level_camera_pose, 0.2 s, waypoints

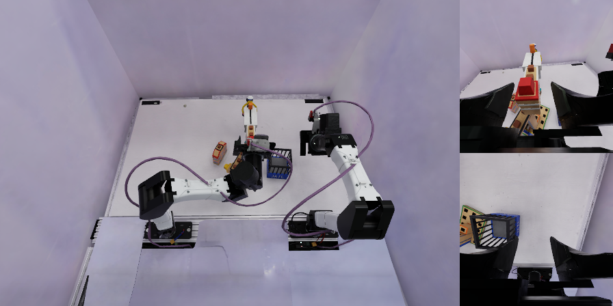R 332 786 473, 0 83 55, 100 0 1, 74. L 67 644 443, 3 -12 99, 100 6 -2, 81. Camera 953, -2 86 51, 100 2 0
R583696368500583555600500501074 L517661361503488599600506498081

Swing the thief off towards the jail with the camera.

R583697368499583556600500501075 L517662361502487599600500498082
